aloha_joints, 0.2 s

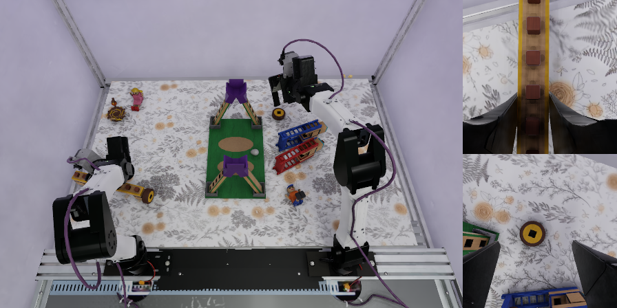R joints 14 119 99 -18 -2 -6, 553 -167 141, 76 21 -62, 32 -95 6, 82. L joints 9 80 38 -23 -43 -55, 249 444 43, 19 74 -65, 97 -26 -1, 31. Camera -169 11 944, 51 1 -86, 1 -100 -1
[0.162, 1.397, 0.657, -0.395, -0.756, -0.957, 0.34, 0.237, 2.080, 1.732, -0.319, -0.032, -0.096, 0.91]

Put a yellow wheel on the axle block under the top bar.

[0.162, 1.397, 0.657, -0.395, -0.756, -0.957, 0.00, 0.216, 2.135, 1.682, -0.265, -0.093, -0.084, 0.92]
